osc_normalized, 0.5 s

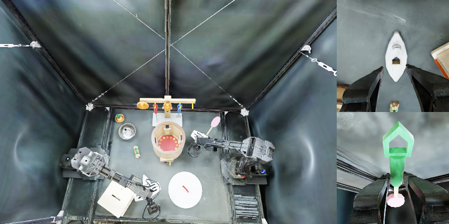R 189 -265 82, 38 -31 -87, 58 82 -4, 18. L -144 89 74, 10 2 -100, -43 90 -3, 34. Camera -204 -17 1252, 44 0 -90, 3 -100 1

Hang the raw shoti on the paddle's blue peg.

[0.000, 0.000, 0.000, 0.000, 0.000, 0.000, 1.00, 0.006, 0.009, -0.012, 0.009, 0.009, -0.008, -0.09]
